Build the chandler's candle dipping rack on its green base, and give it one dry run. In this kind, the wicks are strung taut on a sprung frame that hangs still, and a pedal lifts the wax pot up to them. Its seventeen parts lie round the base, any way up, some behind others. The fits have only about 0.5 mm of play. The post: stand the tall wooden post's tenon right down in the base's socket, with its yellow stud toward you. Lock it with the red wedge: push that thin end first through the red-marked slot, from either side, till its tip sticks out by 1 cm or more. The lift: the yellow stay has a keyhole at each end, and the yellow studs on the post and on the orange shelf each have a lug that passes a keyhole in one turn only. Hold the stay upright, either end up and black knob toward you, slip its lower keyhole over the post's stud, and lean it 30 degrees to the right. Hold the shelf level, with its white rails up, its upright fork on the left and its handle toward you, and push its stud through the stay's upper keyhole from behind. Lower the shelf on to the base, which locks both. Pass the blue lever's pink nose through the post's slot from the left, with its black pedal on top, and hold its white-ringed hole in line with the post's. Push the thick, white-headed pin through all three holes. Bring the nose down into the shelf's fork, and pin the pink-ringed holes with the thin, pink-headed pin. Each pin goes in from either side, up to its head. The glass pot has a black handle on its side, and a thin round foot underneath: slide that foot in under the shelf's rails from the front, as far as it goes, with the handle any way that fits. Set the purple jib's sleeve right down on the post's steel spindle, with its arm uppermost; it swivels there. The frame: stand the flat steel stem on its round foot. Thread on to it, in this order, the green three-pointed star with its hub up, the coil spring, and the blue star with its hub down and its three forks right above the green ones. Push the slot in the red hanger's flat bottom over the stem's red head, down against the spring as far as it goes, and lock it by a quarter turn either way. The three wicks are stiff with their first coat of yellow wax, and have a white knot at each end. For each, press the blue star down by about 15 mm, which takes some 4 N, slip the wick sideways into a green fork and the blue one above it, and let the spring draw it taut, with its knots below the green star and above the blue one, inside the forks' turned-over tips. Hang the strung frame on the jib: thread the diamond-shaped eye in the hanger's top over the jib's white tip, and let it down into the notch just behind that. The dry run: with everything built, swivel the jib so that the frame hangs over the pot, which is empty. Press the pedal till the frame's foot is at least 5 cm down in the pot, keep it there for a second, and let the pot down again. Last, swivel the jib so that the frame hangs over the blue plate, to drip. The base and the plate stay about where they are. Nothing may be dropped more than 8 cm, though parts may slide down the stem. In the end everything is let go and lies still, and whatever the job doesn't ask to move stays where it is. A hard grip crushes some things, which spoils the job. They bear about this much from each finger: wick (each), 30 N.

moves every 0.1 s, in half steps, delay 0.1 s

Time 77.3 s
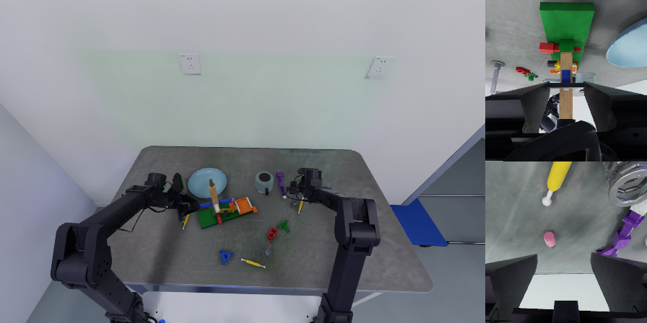C545 R572701407502572570400499504058 L452680362570566526465499594040

R505512515504500500500
R506516513
R507514509502502501500
R507508511
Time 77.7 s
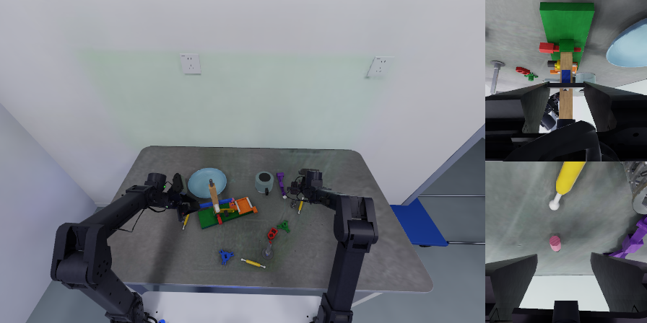C545 R574704408503571571400499505058 L452680362570567526465499594040

R507508511503502499500
R507512511
R507510509503502499500
R504506506
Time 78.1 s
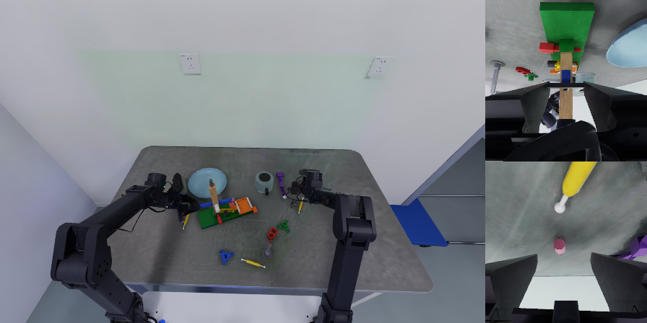C545 R575706410505570571400500506058 L452680362570567526465499594040

hold
hold
R496504499
R496504499
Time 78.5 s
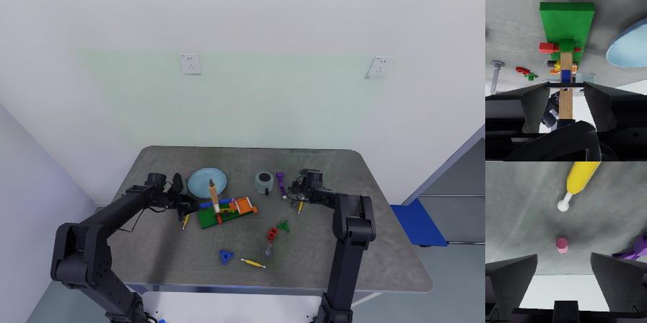C545 R576706411505569572400500507058 L452680362570567526465499594040

R498504499
hold
L502494501498500506490
L504490501495500513490
L506488502493500519490
L504490501494500515490
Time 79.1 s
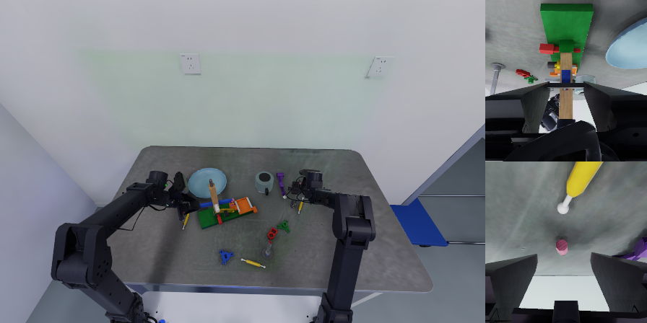C545 R576706411505569572400500507058 L453679363567570526465499594039

L504490501494500515490
L506488502492500516490
L506490502493500512490
L506492502494500511490
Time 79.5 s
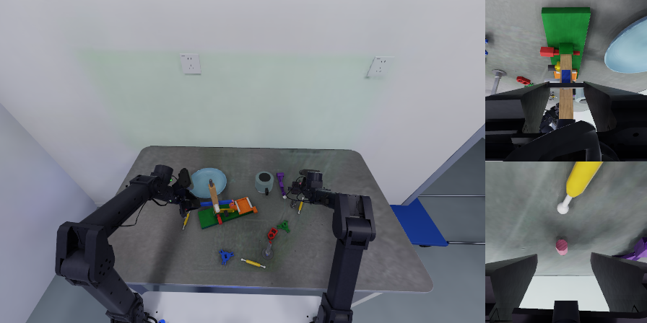C545 R576706411505569572400500507058 L454677363558579522466499594039

L506490502493500512490
L504492501496500509490
hold
hold
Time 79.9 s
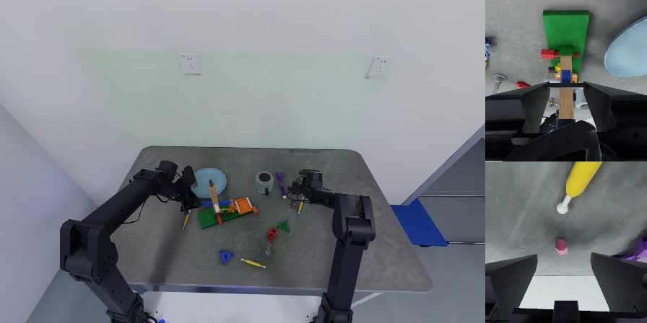C545 R576706411505569572400500507058 L454675363552583520466499594039

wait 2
R498508510
R500516517
R501516520
R502508518500502500500
